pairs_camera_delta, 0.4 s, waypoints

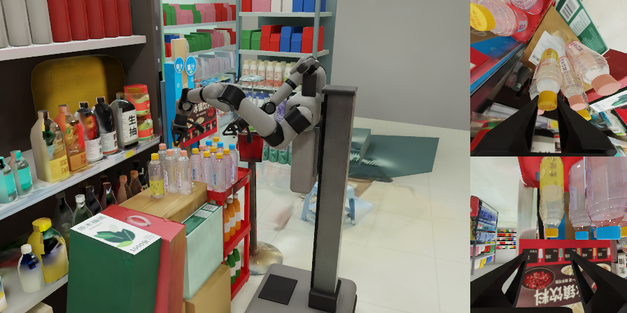R -43 -130 2141, -82 41 40, -28 34 -90, 73. L -264 -61 1849, -24 93 27, 22 32 -92, 30. Camera 846, 0 -94 -34

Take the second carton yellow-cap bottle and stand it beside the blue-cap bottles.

R: position x=+33 y=-65 z=-70 rotation rx=-0.5 ry=-3.7 rz=-1.8 grip=+17 | L: position x=+51 y=-81 z=-28 rotation rx=+0.0 ry=+12.9 rz=+4.9 grip=-12
